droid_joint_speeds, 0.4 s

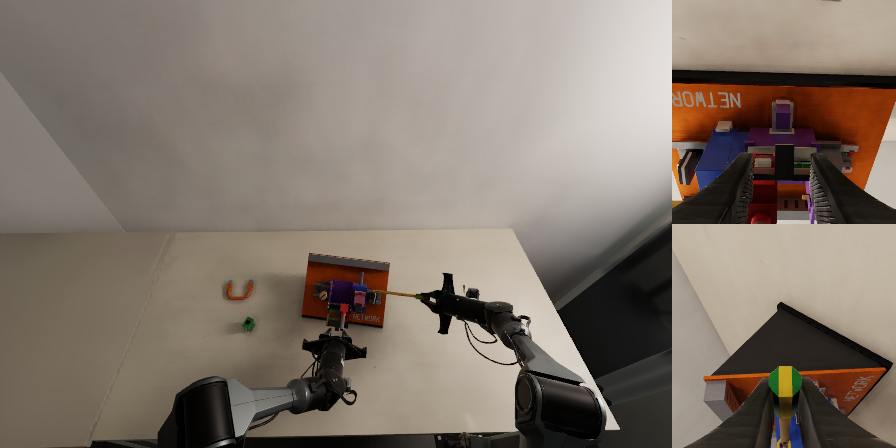R joints -11 91 -46 71 41 18, 367 -255 140, 57 49 -65, -79 11 -61, 16. L joints -68 102 -49 77 42 58, 270 11 108, 78 -11 -62, 13 99 -1, 34. Camera -52 34 926, 67 -2 -74, -1 -100 2

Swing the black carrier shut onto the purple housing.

[0.00, 0.00, 0.00, 0.00, 0.00, 0.00, 1.00, 0.03, 0.04, -0.01, 0.05, -0.02, -0.04, 0.74]
